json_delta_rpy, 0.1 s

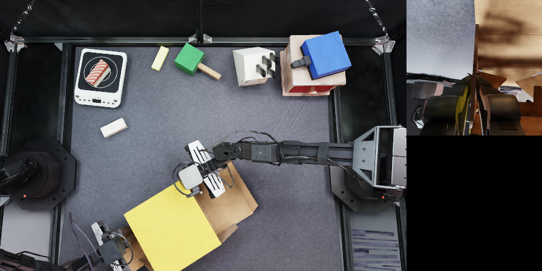R -16 55 67, -33 67 -67, -88 -48 -4, 3. L -148 178 35, 41 -66 -63, 85 52 1, 0. Camera -3 -1 857, 14 0 -99, 0 -100 0

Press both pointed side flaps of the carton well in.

{"right": {"position": {"x": 0.0, "y": -0.6, "z": -0.2}, "grip": 0.00}, "left": {"position": {"x": 2.4, "y": -2.5, "z": -0.2}}}
